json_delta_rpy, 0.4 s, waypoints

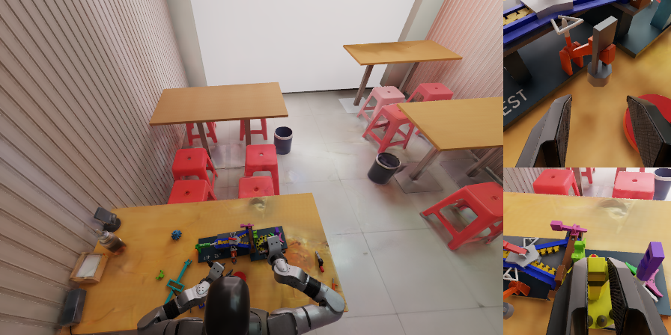R 309 -124 183, 89 24 -40, 22 -97 -8, 13. L 248 54 65, 67 -55 -50, -63 -77 0, 41. Camera -74 -67 1085, 67 -2 -74, -6 -100 -3

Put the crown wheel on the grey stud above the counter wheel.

{"right": {"position": {"x": 70.1, "y": -8.6, "z": -31.9}, "rotation": {"roll": -4.2, "pitch": 5.4, "yaw": -8.3}, "grip": 0.00}, "left": {"position": {"x": 0.1, "y": -0.2, "z": 0.0}}}
